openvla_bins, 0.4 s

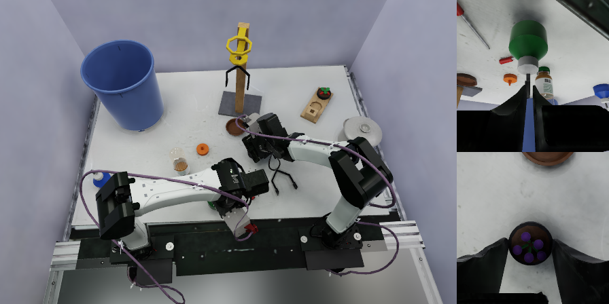R 104 -7 1043, -41 -7 91, 76 -57 30, 57. L -37 129 860, -10 33 94, -83 49 -26, 6. Camera 957, 0 -47 -88

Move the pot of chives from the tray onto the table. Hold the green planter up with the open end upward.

128 128 128 128 128 127 46 128 128 128 128 128 128 0
